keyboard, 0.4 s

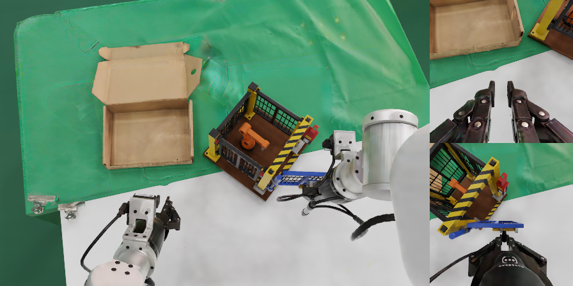R 245 882 164, -2 100 3, 100 2 -5, 15. L -124 864 152, 6 82 57, 99 0 -11, 17. Camera 988, 0 94 33, 100 0 0

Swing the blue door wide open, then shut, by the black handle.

R> d1 s2 e1 x15 L> x1
